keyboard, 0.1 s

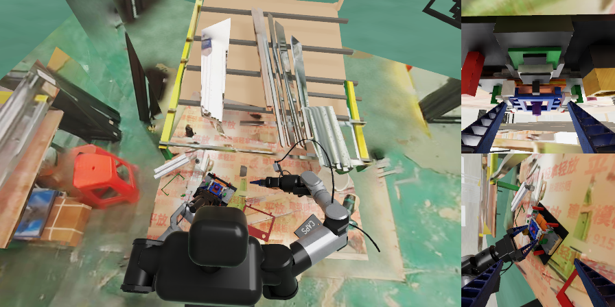R 153 1198 379, -82 52 24, 56 82 13, 103. L -76 1322 372, 33 75 57, -87 0 50, 86. Camera 1379, 1 91 42, 100 -1 0

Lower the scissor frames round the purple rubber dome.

L> d1 w2 x13
